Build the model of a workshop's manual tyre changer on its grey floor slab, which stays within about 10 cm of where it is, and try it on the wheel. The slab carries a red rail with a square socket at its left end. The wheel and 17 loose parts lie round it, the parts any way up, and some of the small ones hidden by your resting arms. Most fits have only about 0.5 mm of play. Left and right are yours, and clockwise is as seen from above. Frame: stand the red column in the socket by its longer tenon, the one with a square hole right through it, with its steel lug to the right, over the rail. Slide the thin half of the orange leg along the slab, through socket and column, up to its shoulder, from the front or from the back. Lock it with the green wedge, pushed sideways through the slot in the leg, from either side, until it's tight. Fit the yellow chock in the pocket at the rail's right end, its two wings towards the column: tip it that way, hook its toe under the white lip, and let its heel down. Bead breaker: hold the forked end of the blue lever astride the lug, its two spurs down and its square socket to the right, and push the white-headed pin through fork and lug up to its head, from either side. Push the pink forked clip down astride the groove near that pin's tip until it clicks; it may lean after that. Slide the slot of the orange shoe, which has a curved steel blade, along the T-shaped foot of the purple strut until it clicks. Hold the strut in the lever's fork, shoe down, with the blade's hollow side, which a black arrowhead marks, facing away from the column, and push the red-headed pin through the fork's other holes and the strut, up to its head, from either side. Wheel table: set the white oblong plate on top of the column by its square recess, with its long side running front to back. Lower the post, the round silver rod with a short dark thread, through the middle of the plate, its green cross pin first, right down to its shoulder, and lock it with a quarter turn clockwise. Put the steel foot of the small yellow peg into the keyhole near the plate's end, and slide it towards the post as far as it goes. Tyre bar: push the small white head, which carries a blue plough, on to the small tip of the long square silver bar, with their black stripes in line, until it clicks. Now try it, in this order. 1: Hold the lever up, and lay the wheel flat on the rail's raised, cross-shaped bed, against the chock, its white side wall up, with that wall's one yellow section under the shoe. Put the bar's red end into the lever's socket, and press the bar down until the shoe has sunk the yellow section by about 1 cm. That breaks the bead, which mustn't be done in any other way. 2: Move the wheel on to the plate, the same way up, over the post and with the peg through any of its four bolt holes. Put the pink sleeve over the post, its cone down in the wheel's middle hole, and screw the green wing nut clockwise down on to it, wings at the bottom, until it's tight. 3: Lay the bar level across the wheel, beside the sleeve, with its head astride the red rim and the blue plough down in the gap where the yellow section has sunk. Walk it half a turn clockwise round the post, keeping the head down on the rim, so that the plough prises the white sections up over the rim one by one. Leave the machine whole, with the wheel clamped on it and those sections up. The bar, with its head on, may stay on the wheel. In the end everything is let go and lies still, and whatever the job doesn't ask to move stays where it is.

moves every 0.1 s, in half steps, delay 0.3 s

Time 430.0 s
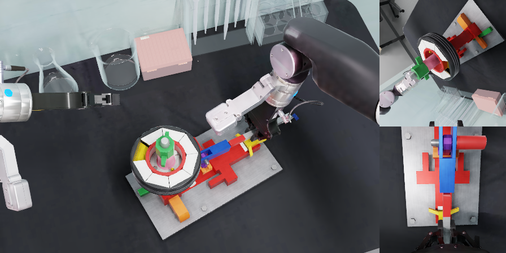C564 R533755368479597490448498585011e590656316 L468701359576556533435570531039e416642262

hold
R516476501 L485502486
R529454500 L471506473
R536418494508490510490 L448510458
R539398480514476521490 L436512445
R528388467516468528490 L441510452
R512388455520466531491 L455506464500500498500
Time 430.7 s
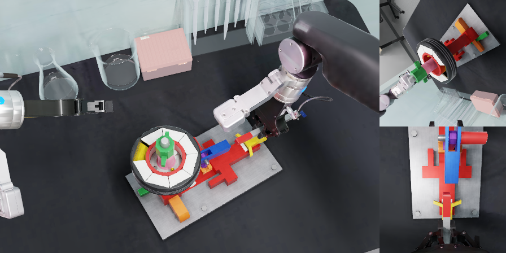C564 R538747367477597490445495583011e598651314 L463703354576556532436570531039e413642258

R486392444521464533491 L477500483
R472396441521464533491 L491500496
R453406435519462533491
R443414434519462533491
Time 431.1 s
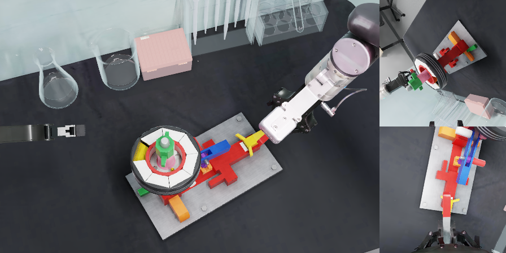C564 R542728360462592495431475568011e616642307 L454704346577555532436570531039e409643252

R431426432520464531490
R424432434520466531490e521514488
R416442433518464529490e506518499
R412452434516466528490
